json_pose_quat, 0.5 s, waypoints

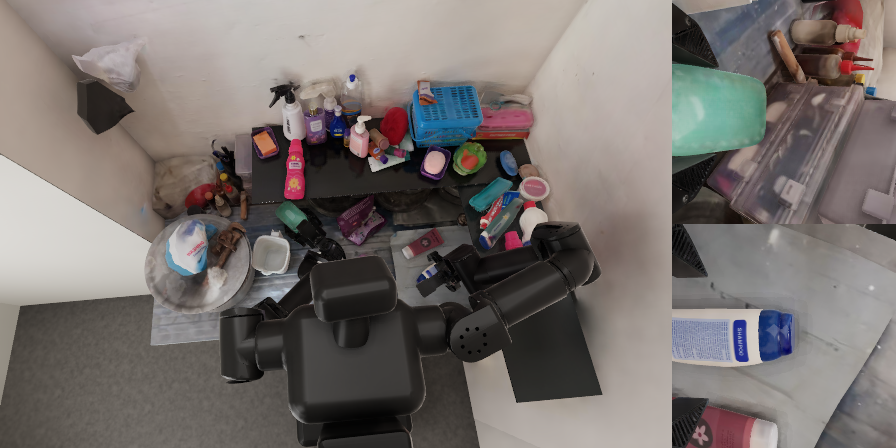R 223 -357 67, 18 -5 -98, 88 46 14, 99. L 479 162 72, 71 54 -45, 66 -73 17, 78. Camera -34 20 1391, 34 -1 -94, -8 -100 -2
{"right": {"position": [0.223, -0.357, 0.067], "rotation": [0.092, 0.519, 0.850, 0.024], "gripper": 0.099}, "left": {"position": [0.479, 0.162, 0.072], "rotation": [0.119, -0.776, -0.348, -0.513], "gripper": 0.078}}

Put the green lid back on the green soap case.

{"right": {"rotation": [0.091, 0.519, 0.849, 0.024], "gripper": 0.098}, "left": {"position": [0.480, 0.161, 0.053], "rotation": [0.118, -0.776, -0.350, -0.511], "gripper": 0.037}}
